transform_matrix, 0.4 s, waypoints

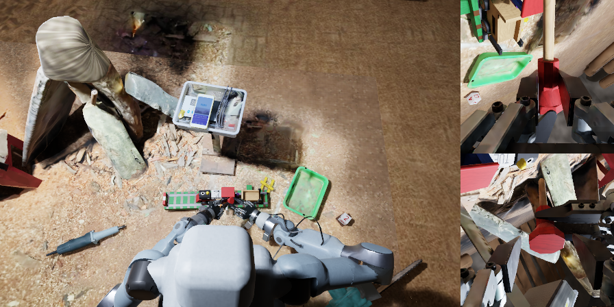R 322 -28 303, 53 80 -28, -62 59 52, 51. L 328 -7 286, 60 -57 -56, 79 29 54, 18. Camera 25 -30 1568, 40 1 -92, 3 -100 0
right matrix: -0.579 -0.617 0.533 0.322 0.107 0.591 0.800 -0.028 -0.808 0.520 -0.276 0.303; gripper: 0.051
left matrix: 0.146 0.788 0.598 0.328 0.768 0.291 -0.570 -0.007 -0.624 0.543 -0.563 0.286; gripper: 0.018

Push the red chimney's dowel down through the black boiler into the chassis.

right matrix: -0.578 -0.617 0.533 0.322 0.104 0.592 0.799 -0.027 -0.809 0.518 -0.278 0.302; gripper: 0.009
left matrix: 0.146 0.787 0.599 0.328 0.768 0.292 -0.570 -0.007 -0.624 0.543 -0.562 0.287; gripper: 0.000
